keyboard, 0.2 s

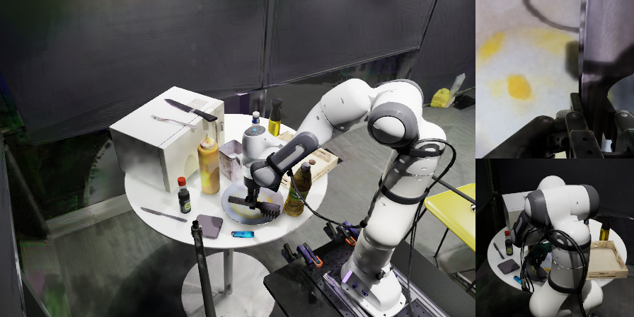R 63 971 925, 2 100 -1, -32 0 -95, 19. Camera 1031, 0 63 78, 100 0 0

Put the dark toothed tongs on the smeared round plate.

> f5 s1 x19
